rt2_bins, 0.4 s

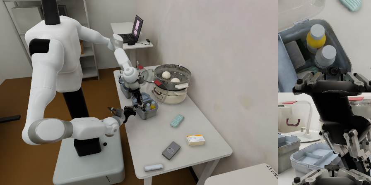R 425 -117 98, 66 72 -20, 74 -67 0, 0. L 462 -160 77, 31 -21 -93, -17 -97 16, 26. Camera 268 -931 822, 16 79 -59, 98 -20 0

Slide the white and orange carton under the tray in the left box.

0 127 126 140 127 128 128 255 121 135 157 113 126 123 184
